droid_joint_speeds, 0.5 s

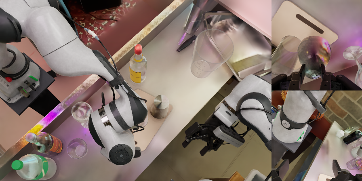R joints -79 66 96 -142 -21 80 -158, 186 -351 220, -83 6 -56, -31 79 54, 90. L joints -46 33 -48 -104 41 100 19, 104 -67 140, 30 33 -90, -76 65 -1, 36. Camera -26 -257 1213, 25 21 -95, 64 -77 0

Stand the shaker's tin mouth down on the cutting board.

[0.00, 0.00, 0.00, 0.00, 0.00, 0.00, 0.00, 0.00, -0.04, 0.11, 0.05, -0.01, 0.07, 0.06, -0.06, 1.00]
